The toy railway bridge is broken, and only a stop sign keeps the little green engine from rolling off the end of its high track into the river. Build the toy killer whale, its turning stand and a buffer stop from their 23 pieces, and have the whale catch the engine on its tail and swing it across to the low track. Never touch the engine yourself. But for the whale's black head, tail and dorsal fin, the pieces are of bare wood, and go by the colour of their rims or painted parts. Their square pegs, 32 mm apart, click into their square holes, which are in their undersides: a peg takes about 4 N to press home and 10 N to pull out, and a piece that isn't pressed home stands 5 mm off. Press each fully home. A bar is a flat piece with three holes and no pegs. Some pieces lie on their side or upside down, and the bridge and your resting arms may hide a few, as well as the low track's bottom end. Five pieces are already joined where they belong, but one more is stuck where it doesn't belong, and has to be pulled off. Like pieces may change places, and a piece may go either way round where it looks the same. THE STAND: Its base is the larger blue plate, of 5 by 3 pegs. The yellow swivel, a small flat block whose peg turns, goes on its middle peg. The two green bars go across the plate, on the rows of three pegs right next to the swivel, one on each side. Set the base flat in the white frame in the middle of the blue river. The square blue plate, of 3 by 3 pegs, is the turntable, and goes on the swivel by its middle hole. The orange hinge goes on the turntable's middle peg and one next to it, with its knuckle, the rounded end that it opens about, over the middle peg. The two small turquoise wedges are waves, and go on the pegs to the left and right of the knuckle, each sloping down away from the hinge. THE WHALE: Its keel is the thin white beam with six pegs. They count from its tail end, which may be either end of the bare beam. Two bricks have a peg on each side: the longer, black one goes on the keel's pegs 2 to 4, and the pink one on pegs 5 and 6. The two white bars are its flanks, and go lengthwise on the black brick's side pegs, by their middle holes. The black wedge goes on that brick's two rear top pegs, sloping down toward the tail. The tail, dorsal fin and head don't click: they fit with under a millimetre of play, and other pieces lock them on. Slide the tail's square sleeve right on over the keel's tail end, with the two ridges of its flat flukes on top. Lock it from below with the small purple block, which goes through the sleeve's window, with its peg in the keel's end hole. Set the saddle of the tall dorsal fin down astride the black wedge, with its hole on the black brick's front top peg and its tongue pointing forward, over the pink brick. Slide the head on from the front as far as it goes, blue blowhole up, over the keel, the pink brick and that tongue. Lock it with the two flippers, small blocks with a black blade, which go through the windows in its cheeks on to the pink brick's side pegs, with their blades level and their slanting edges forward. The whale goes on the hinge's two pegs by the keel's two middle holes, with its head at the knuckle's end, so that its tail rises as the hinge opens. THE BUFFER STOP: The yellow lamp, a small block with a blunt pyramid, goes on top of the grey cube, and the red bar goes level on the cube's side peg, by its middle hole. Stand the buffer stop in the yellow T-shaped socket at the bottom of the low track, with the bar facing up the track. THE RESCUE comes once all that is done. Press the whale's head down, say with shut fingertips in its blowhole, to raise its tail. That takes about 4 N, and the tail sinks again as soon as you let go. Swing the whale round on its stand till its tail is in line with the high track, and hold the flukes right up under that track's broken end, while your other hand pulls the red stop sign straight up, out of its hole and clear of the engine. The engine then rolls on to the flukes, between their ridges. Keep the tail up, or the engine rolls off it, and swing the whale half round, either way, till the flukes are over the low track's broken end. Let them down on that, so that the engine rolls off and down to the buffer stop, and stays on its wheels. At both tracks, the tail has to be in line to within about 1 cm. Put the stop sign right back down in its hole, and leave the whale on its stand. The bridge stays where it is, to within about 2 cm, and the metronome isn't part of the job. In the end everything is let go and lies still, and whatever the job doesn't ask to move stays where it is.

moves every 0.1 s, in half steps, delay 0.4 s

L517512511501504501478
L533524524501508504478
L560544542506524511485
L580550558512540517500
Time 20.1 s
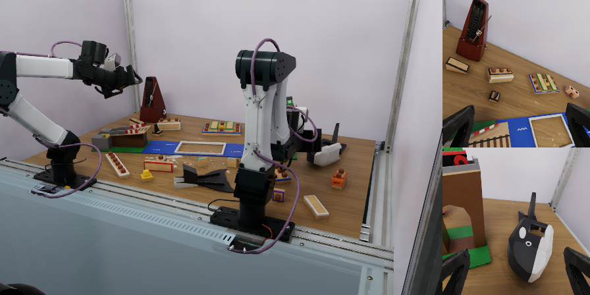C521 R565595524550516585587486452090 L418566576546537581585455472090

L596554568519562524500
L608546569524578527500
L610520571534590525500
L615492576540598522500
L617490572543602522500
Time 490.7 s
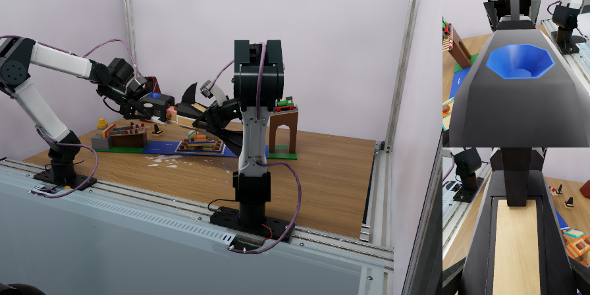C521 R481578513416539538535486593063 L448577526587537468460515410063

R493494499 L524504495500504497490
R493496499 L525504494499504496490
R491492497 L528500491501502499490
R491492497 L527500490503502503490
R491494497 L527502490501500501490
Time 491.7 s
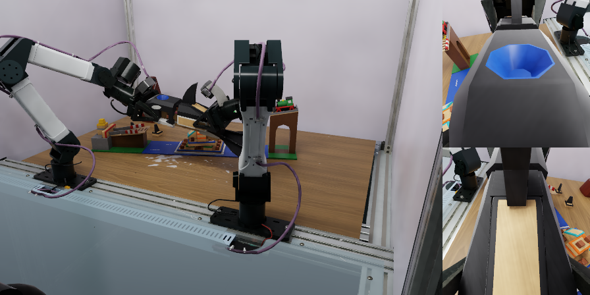C521 R481579513416539538535486593063 L454578524587539469461515409063

R487486496507492504490 L511496494500506497490
R487484496507492504490 L510494493503506500490
R493494496503496503490 L507498496501504501490
R497500497500498500490 L504502501500502500490
R497500497 L504502501
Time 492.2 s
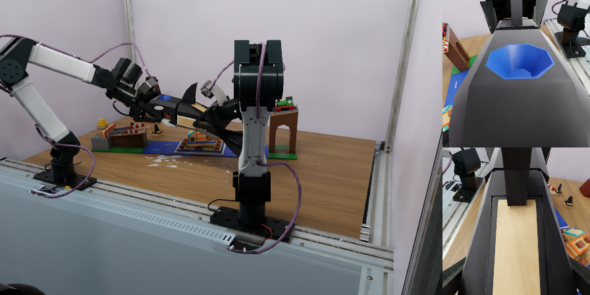C521 R481578513416539538535487593063 L456578524587538469461515409063

R496500496 L506502500
R496500496 L506502500
R496500496 L506500500
R497500497 L504502499
R497500497 L506500500
R496500496 L506500500
R496500496 L504500501
R497500497 L503500500
R497500497
R496500496
R496500496
R497500497
R494494497503496503490 L507498496
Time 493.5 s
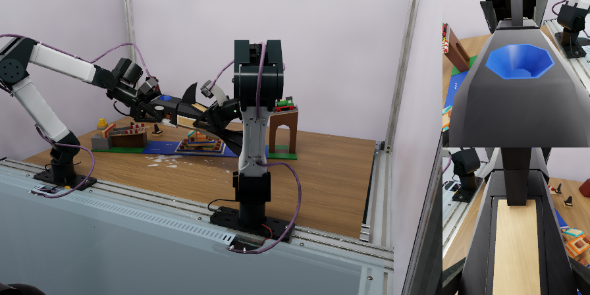C521 R481578513416539538536486592063 L456578524587538469461515409063

R492488500506494503490 L508496491500504497490
R489482497507492504490 L510496490500504494490
R486478497509490506490 L510496490498506490490
R486476497510490507490 L510492487501504496490
R484476499510490507490 L508490486503500500490
R483476497510490507490 L508492489501506499490
R486476497510490507490 L507494493500512494490
R486476497510490507490 L506492491501508496490
R486476497510490507490 L506488489503504497490
R486476497511490506490 L504484487504504496490
R484476499511490506490 L504490490501506496490
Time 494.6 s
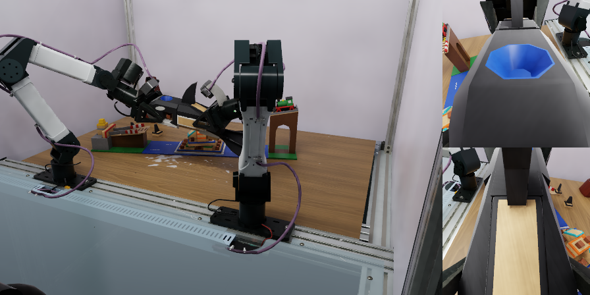C521 R481578513416539538536486592063 L457578523587538470462515409063

R493488499506494503490 L501494496501502499490
R501500501500500500490 L499498501501500501490
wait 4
L500498500501500501514
L500498500501500501508
L500498500500500500506
R511504506499506499490 L499496504
R511504506497506497490 L501496504
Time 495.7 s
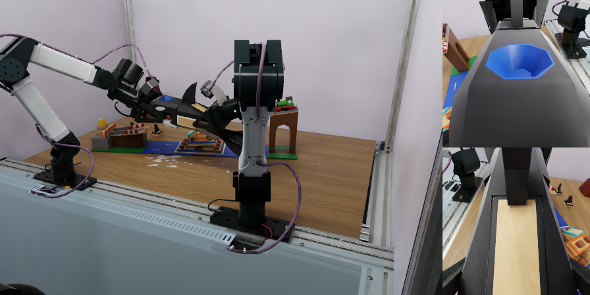C521 R481579513416539538536487592063 L457579523587538469461514409063

R510504504497506497490 L501494504
R510504504 L501496504
R510504504 L490490507
R509504506 L478486512
R507504504 L466482515
R506506503 L458480515
R504512499 L453476510
R504514499494502497490 L453476508
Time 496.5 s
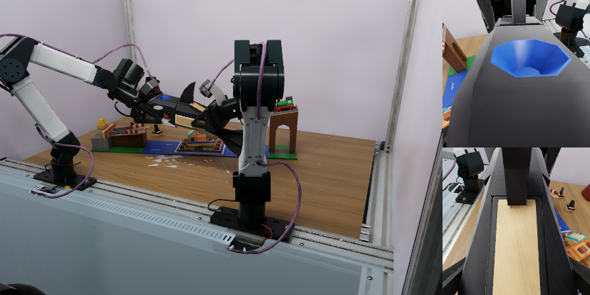C521 R480578513415537537534486593063 L457579523587539468460514409071

R503514497 L455474506
R503514497 L455472503
R501514496 L455472503
R501512496 L455470503499504496500
R500510497 L448470502496506496500
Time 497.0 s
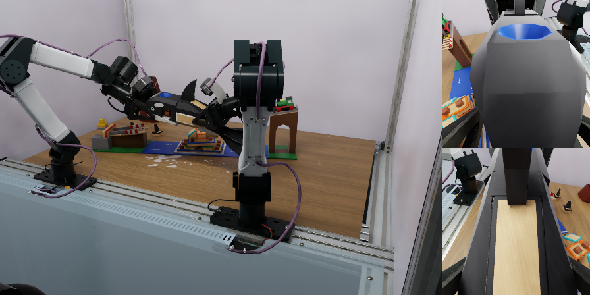C521 R480576514415537538535485593063 L451577526587540470462515409071

R500508500 L443470504491506497500
R500504503 L442476516475496509500
R500502506 L445484522462488519500
R500502506 L452490523447476529500
R500502506 L459496527440468539500
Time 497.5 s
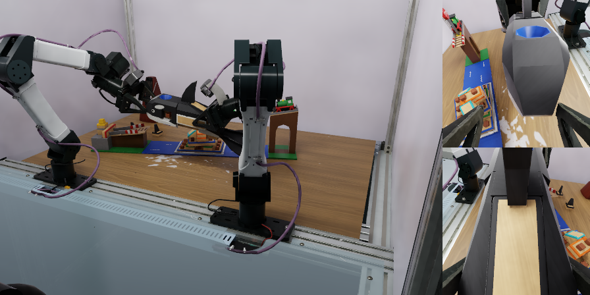C521 R481578513415538537534487593063 L443572533587542474464519409071

R502500507 L464502532434456547500
R502500507 L467506540429446553500
R503500506 L467512543426434556460
R501500504 L467516546424426558460
L465522544426420556471
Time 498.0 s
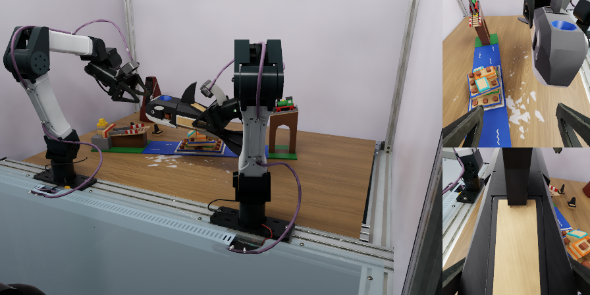C521 R480578512415539536534488593063 L435569543585548479473506404071

L467526543427416555495
L468530541431412553500
L469532540436410552500
R501504499 L469532537443408550500
R501504499 L471534536447406549500
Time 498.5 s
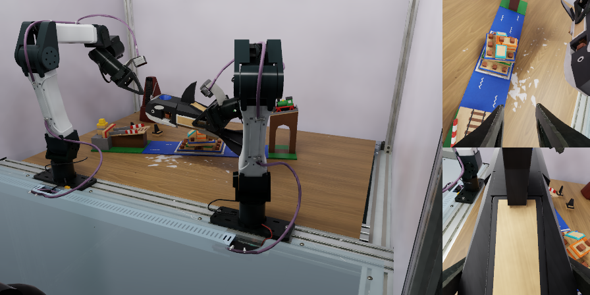C521 R480578513415538537534486593063 L431568557571569491516472405030

L469536534453402549500
L468538536457400547500
L467542537462398547500
L465542536468396547500
L465544536475394546500
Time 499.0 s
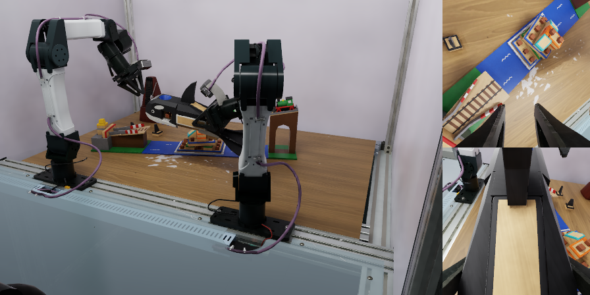C521 R480578513415538537534486593063 L427572569551586502567462436028

L464544534481392545500
L462546536488392544500
L459546539493392544500
L458550540501392542500
L457550539506392542500
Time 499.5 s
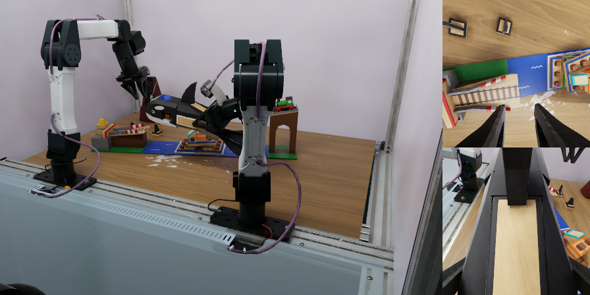C521 R480578513415539537534486593063 L424578580524597510597477488028

L454552542515394542500
L454552544520396542500
L451552547526402539500
L450552546529410539500
L447552543530422535500
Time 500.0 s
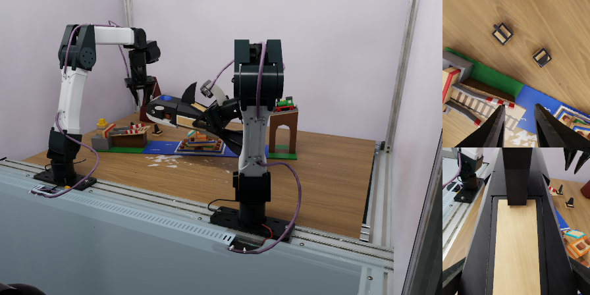C521 R480578513416539537535486593063 L422587591495599515589498545028

L448550542530432532500
L451548530524452524500
L455544523517470517500
L462526510510482513500
L463518498503488511500
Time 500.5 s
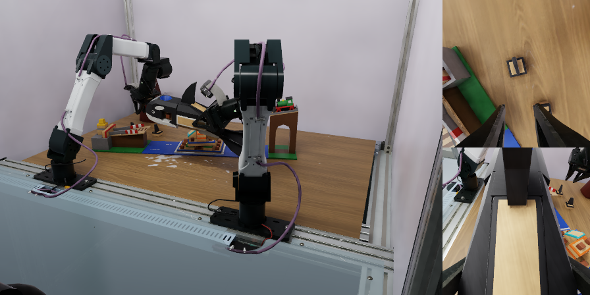C521 R480578513416539537535486593063 L417599602467592519556503583028

L467510491499490513500
L472512483496492513500
L473510482494494511500
L473512482494494511500
L476510482493496510500
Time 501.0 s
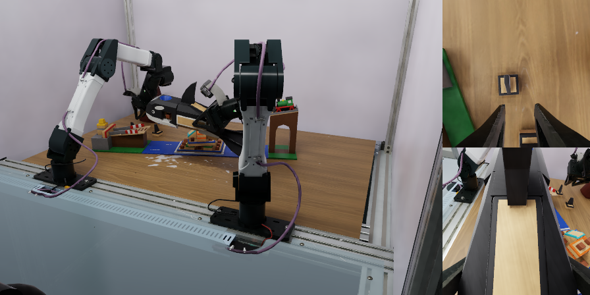C521 R480578513416539537535486593063 L415604607460589523544496590028

L481506487496496507500
L489500492496498504500
L491498492
L496498493
L497500494
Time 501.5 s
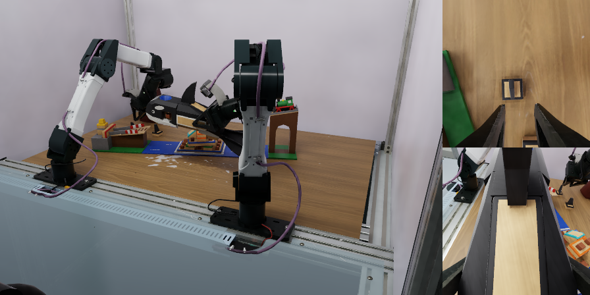C521 R480578513416539537535486593063 L413606606457588523542497591028

hold
hold
hold
hold
L494510503
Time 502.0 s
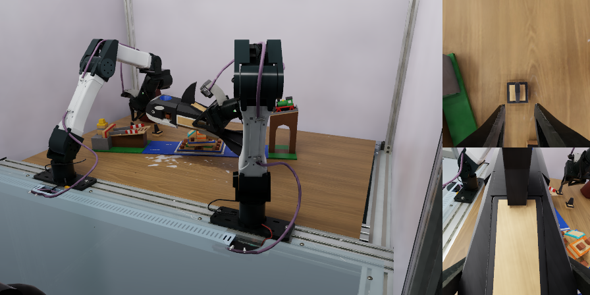C521 R480578513416539537535486593063 L411606605455587521541499591028

L487522504
L482534507
L485534516
L493524521506502497500
L500518523507502496500
L503518520507504496500
L500522517506504497500
L499524516
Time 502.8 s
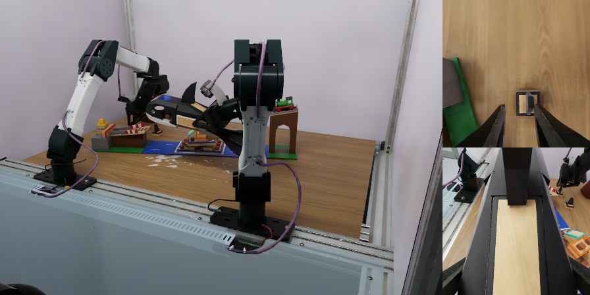C521 R480578513416539537535486593063 L407610604453587517540503592028

L499520518506502497500
L499518518506502497500
L500516517
L503514514
L504512513
